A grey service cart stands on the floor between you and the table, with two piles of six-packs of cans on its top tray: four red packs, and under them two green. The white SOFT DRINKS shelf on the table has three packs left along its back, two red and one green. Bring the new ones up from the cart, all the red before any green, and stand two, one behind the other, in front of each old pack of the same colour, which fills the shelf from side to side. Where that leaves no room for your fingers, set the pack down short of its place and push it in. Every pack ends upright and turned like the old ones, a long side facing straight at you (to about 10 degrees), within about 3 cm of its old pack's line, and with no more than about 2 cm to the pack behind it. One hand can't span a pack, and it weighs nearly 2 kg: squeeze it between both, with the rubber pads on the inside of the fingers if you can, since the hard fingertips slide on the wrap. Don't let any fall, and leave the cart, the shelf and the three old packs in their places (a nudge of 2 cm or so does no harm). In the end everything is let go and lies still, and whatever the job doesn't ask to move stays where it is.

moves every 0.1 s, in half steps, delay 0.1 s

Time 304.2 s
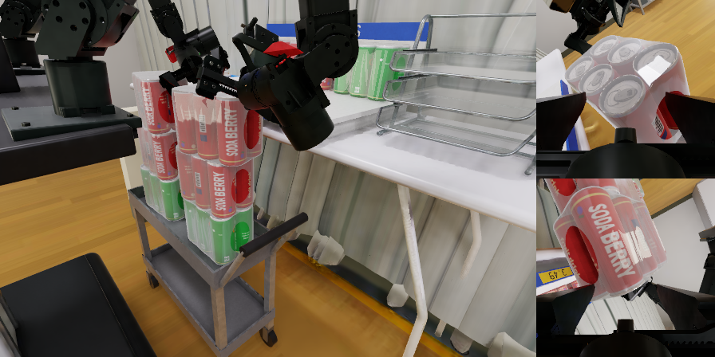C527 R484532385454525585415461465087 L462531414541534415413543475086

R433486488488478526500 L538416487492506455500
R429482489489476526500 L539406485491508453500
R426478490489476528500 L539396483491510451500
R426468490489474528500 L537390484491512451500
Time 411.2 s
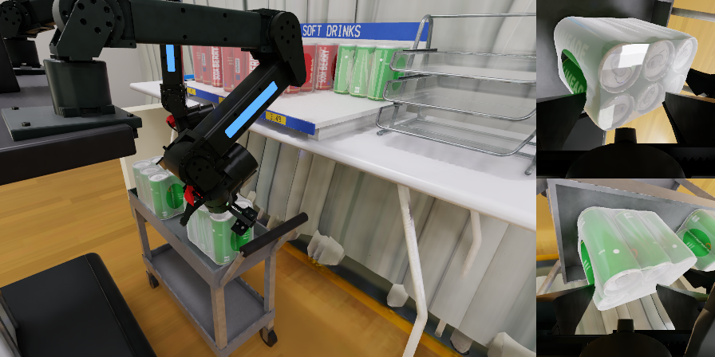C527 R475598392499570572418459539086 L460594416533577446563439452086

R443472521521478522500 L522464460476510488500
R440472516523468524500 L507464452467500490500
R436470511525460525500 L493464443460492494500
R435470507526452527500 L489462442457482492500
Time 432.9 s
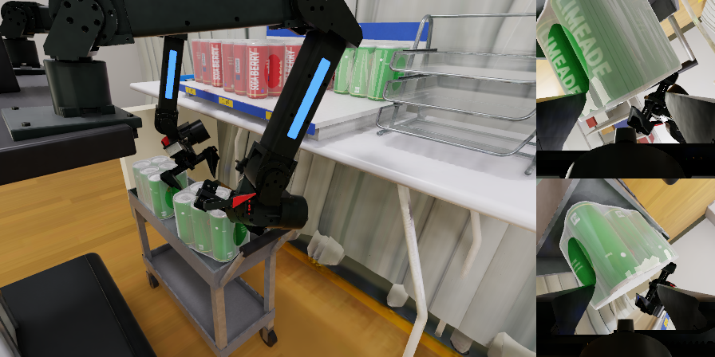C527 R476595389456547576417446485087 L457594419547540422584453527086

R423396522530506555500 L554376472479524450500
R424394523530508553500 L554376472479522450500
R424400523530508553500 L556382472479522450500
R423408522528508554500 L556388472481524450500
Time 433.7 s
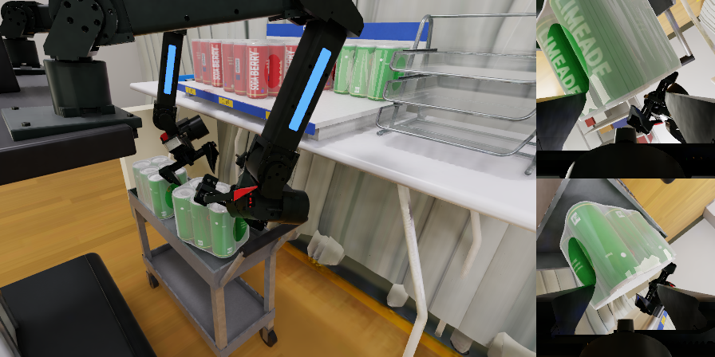C527 R476592389455547576417446484087 L456591419548540422584453528086

R423412522528508554500 L554392472481524450500
R423412522528508554500 L554392472481524450500
R423406522528508554500 L554388472482524448500
R421400522528508554500 L554382472482524448500
R423398522528508554500 L554378472482524448500
R423398522528508556500 L554378472484524449500
R423396522528508556500 L554378472483522451500
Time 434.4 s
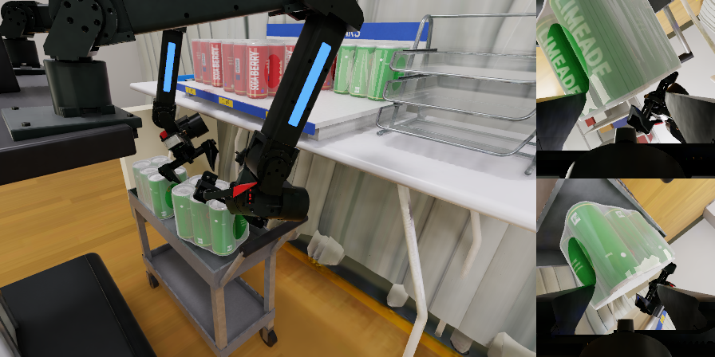C527 R476590389455547576417446484087 L456589419548539422584453527086

R423396520528508554500 L554378472483522451500
R423396520528508554500 L554378472484522449500
R423394520528508554500 L554378472484522449500
R425386521526508554500 L554372472485522451500
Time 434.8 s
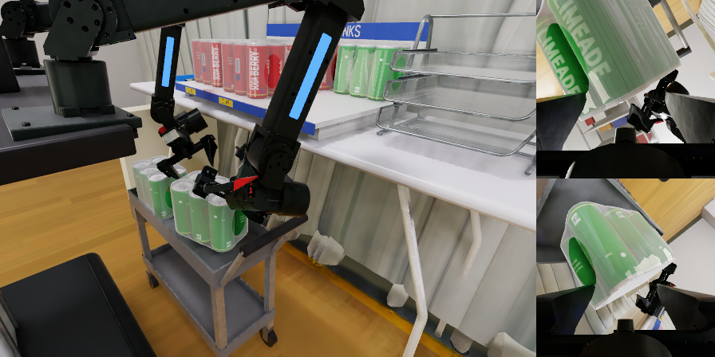C527 R476588389454547576418446484087 L456586419548539422584453528086

R425380521526508554500 L554366472485522451500
R427376519524508553500 L553362470485520451500
R427376519524506553500 L552362472487518452500
R427376519524506553500 L552360472487518452500
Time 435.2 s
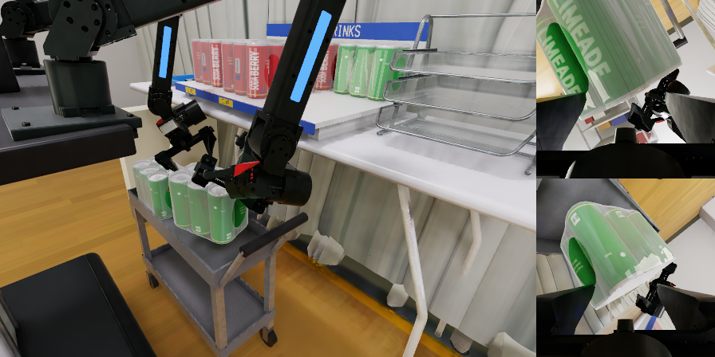C527 R476580389454547575418446483087 L456579418548539421584453528086

R428378517523508551500 L552362473489518452500
R428378517521508550500 L550364473489518450500
R430380518520508552500 L552366473491518451500
R430386518518508552500 L551370475491518451500
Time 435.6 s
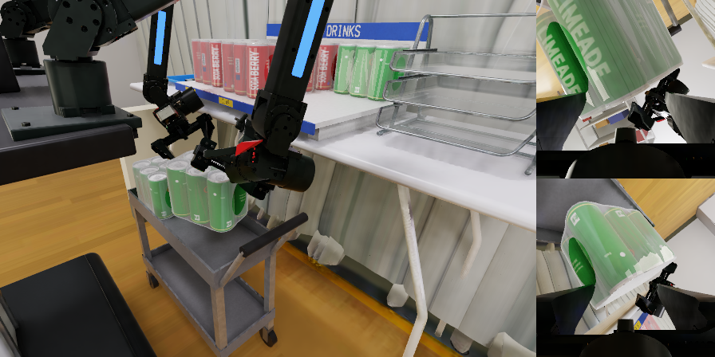C527 R476572389453546575418446482087 L455570417549538422583453529086

R430390516518508552500 L549374475491518453500
R428406517518508552500 L549390477491518453500
R428420517518508552500 L549404477491518453500
R428424517516510551500 L550408479493518453500
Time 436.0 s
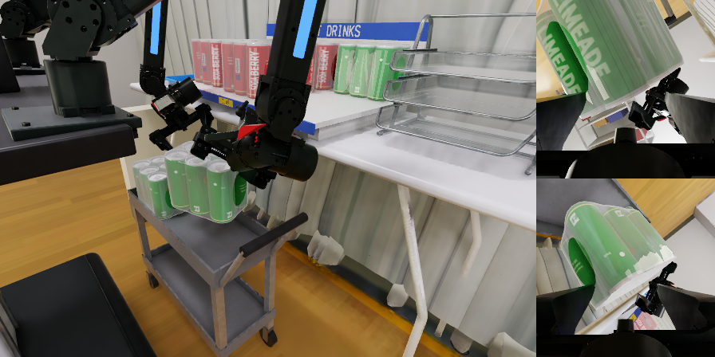C527 R476567389452546575418446481087 L455565416549538422583453530086

R429424520516510551500 L552408480493518453500
R431426520516510551500 L552410480493518451500
R431426520519510550500 L554410480493518451500
R431426520519510550500 L554410480493518451500
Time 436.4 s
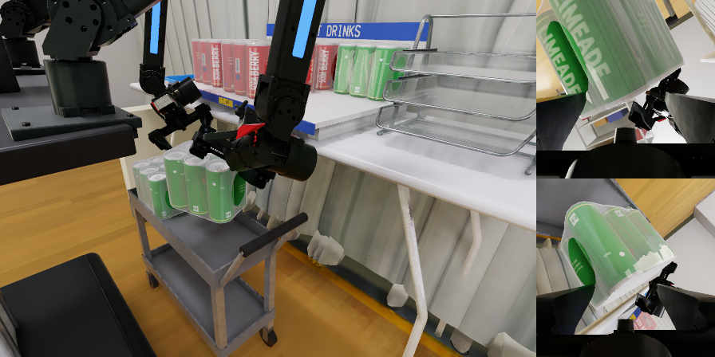C527 R476566389452546575418445481087 L455565416549538422584454530086

R431426520519510550500 L554410480493518451500
R434416519517508549500 L552400480494518449500
R434406519517508549500 L552388480494516449500
R432394516517508549500 L553376478494516449500
R433390514515508549500 L553370478493516451500
R433388514514508551500 L553368478493516451500
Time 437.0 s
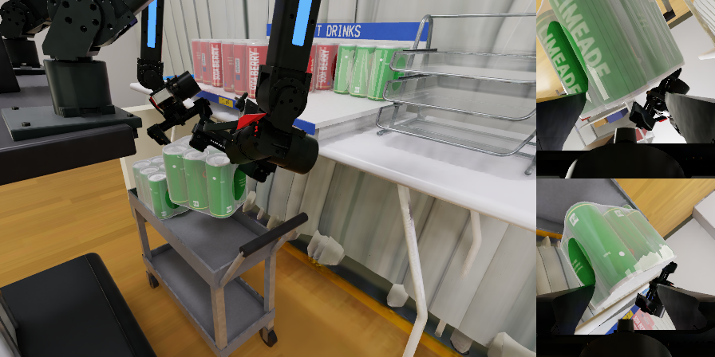C527 R476562388452546574418446480087 L455560416549539422583453530086

R433390513514508551500 L553368478493516451500
R434392511512508550500 L553370476493516453500
R434394511511508550500 L553370476495516453500
R434396509511510550500 L554370474495516452500
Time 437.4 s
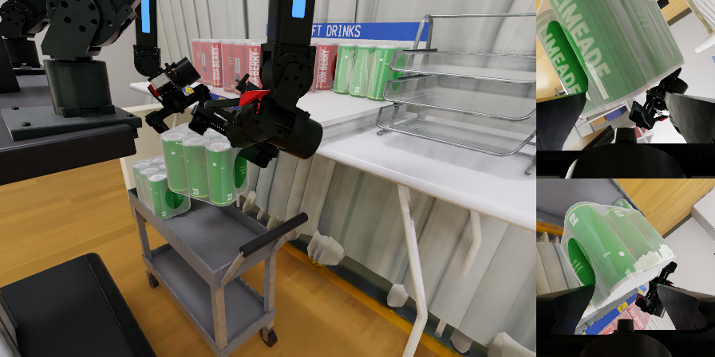C527 R477554388451546575418446480087 L456552415549538422583453530086

R435398507511510548500 L554372472495516452500
R437402503509510547500 L557374471495518453500
R437404503509510547500 L559374469495518453500
R439406504509508547500 L559374469495518453500
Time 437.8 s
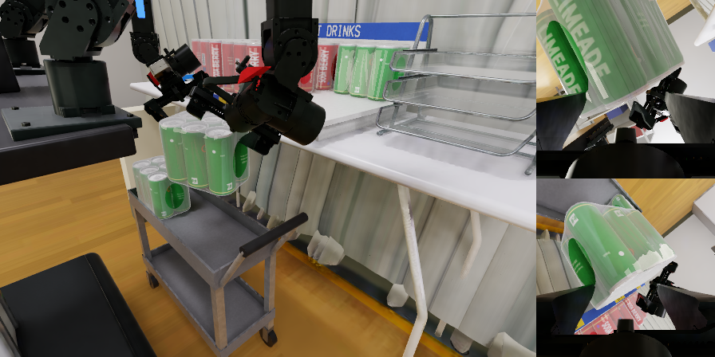C527 R477546386453546575418445482087 L456544413548539421584453528086

R443406507509508547500 L561372470495518453500
R444404509510508546500 L562368472493518451500
R446402510510508546500 L564366472493516451500
R448402510510506546500 L564364472493516451500
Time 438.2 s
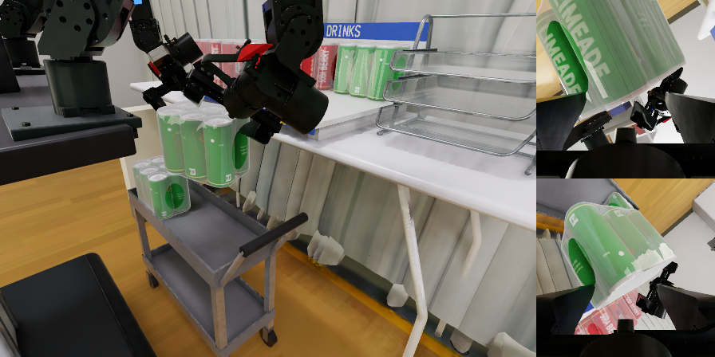C527 R478540383454546576418445484087 L458538411546539420585454526086

R446404512508506545500 L562362472493516451500
R446404512508506545500 L560362473493516451500
R446404512508504545500 L560360471493516451500
R448404512508504545500 L560360471493516451500
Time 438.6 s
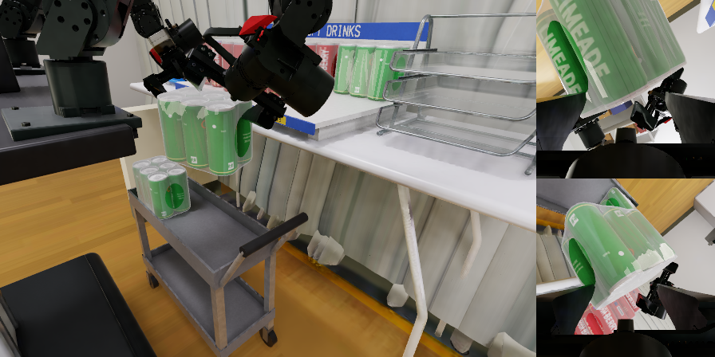C527 R479533382455546576418445485087 L459530409544540420586455525086

R448404512508504545500 L559360471493516451500
R448404512508504545500 L558360473493516451500
R450406512506502543500 L558360473493516451500
R451406517506502543500 L558360475493514451500
